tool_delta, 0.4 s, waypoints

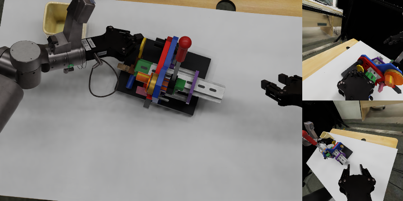R 250 916 228, -50 70 51, 86 35 37, 39. L -25 1002 351, 89 33 31, 43 -38 -82, 0. Camera 1087, 0 98 20, 100 0 0

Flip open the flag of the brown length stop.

R500500500500500500501 L501499504499500500500
